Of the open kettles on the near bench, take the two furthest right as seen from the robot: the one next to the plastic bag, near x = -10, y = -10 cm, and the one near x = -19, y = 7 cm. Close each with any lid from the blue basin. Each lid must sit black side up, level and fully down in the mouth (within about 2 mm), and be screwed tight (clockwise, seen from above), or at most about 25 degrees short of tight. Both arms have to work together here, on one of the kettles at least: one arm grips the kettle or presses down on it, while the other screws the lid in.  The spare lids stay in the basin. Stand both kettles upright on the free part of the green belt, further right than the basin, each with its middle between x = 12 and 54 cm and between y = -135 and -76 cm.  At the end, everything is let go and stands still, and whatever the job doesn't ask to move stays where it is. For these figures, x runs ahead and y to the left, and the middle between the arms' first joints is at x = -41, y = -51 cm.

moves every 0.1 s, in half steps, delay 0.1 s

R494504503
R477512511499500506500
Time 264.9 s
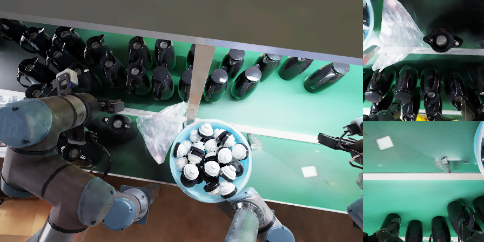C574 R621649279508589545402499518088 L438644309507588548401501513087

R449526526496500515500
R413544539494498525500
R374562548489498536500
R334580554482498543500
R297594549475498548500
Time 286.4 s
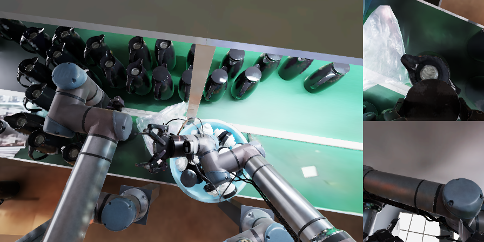C574 R462638267417446486495482598088 L423691314500600500403500476078

R445574429506460455500
R441592428506460445500
R440612432505462437500
R441630440506466426500
R445644455505474421500
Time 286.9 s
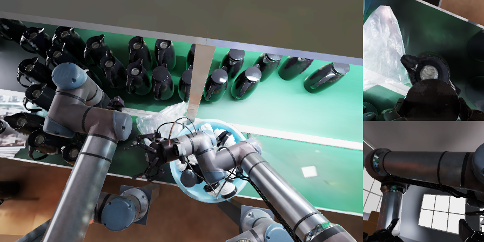C574 R453649257411467467471484594088 L423691314500600500403500476078

R450656475506484414500
R456664500505494410500
R461666526507506410500
R467662553507520410500
R475654580508534414500
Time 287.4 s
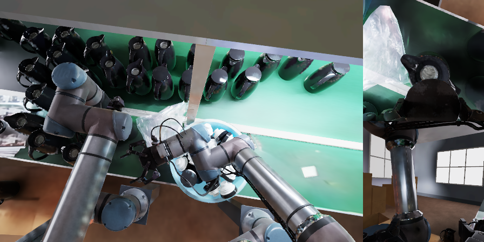C574 R446672253410509458458498591088 L423691314500600500403500476078

R481640604509546422500
R487622623508556430500
R494602638508564440500
R501580645509570450500
R505558649508572458500
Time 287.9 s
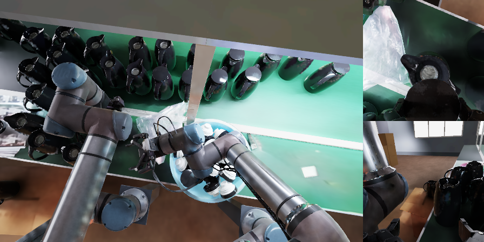C574 R443692267414547480481507598088 L423691314500600500403500476078

R509540644508572469500
R513524635509568477500
R513512621508564485500
R515504605507554491500
R514498585505544495500
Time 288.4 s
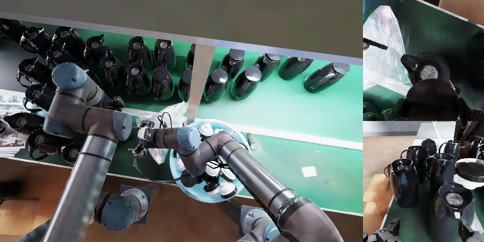C574 R444699288422561512517503598088 L423691314500600500403500476078

R511496561504532497500
R508498539504522499500
R503498524502512500500
R502500514502506500500
R501500508
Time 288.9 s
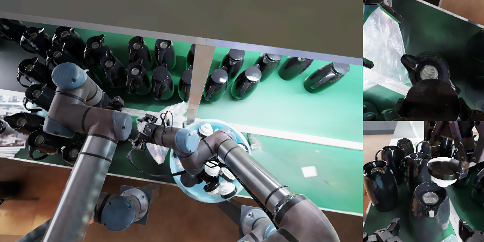C574 R446698297425562526533500595088 L423691314500600500403500476078

R501502504
hold
hold
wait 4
R492504501500500500487 L501506492
R486510504500500500487 L504510483
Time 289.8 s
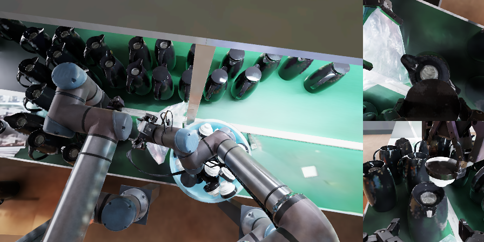C574 R446698297426562526533500594088 L423691314500600500403500476078

R481514507500500500475 L504516475
R477518507500500500475 L508518471
R475520508500500500471 L508520469500502500490
R475520508500500500478 L507520467
R481516507500500500483 L506516475
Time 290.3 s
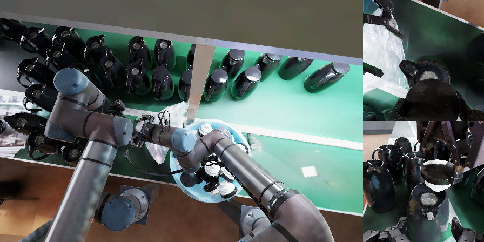C574 R443701298426562526533500594066 L424693310500600500403500476078

R483514507500500500490 L504516475
R485512506500500500494 L505516477
R486510504 L505514479
R488510504 L504516483
R488510504 L504518485
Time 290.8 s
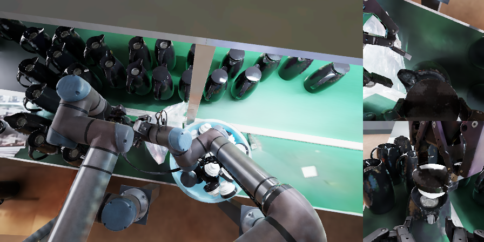C574 R441703299426562526533500594053 L424695307500600500403500476078

R488508504 L502520488
R490506503 L503516492
R492506503 L501516494500502500490
R492506503 L501516496
R492506503 L502516498
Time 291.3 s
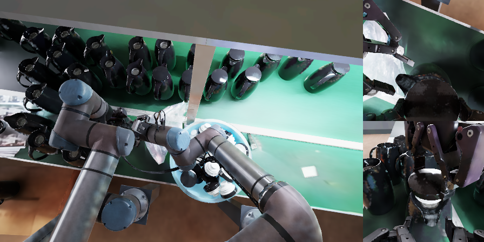C574 R439704300426562526533500594053 L425698305500600500403500477078

R492506503 L502516498
R492506503 L502516500
R494504501 L500512500
R494504501 L500510500
R494504501 L500510500
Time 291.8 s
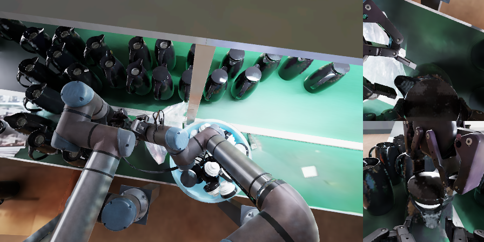C574 R438705300426562526533500594053 L425700305500600501403500477078

R494506501 L500510498
R494506503 L500510498
R494506503 L500508500
R496504503 L500506500
R496504501500500500460 L500506500
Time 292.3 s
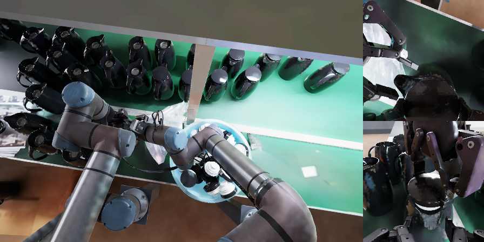C574 R437706301426562526533500594053 L425701305500600501403500477078

R498502500500500500460 L500508498
R498502500500500500460 L500508498
L500510498
R500500500500500500468 L500510498498516500490
R500500498498500500483 L500510498498532500490
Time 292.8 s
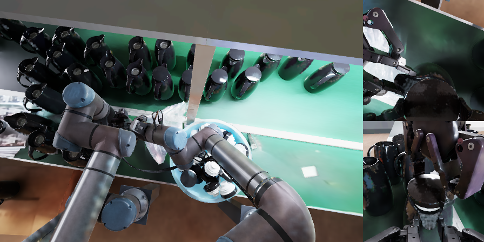C574 R437706301426562527534500594030 L425702305500600501403500477078

R500500498498500500482 L499510496498548500490
R500500498498500500482 L499512496498558500490
L499512496498562500490
L499512496498564500490
L500508498498596500490
